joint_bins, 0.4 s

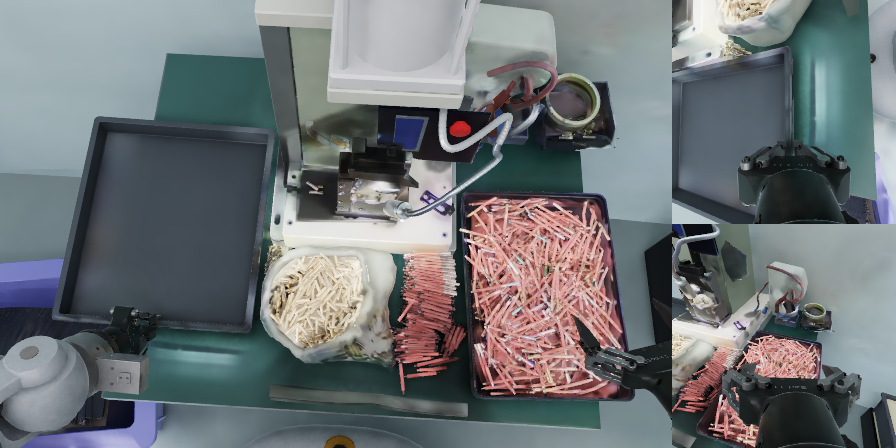R joints -121 72 71 135 21 -32 -37, 306 -332 179, 79 24 -57, 29 -96 0, 102. L joints 118 -22 -31 -128 21 30 28, 284 293 15, 44 -15 -89, -89 1 -45, 11. Camera 95 9 1009, 34 2 -94, 6 -100 0

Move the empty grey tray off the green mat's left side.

128 128 128 128 128 128 128 255 151 125 98 117 129 128 135 0
